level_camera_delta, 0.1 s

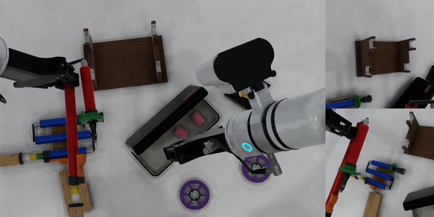R 21 745 136, -56 83 2, 74 49 45, 17. L -140 717 232, 50 86 8, 86 -50 5, 15. Camera 924, 0 97 26, 100 0 0

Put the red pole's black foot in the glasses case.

R507516504512494486483 L499500500500500500485
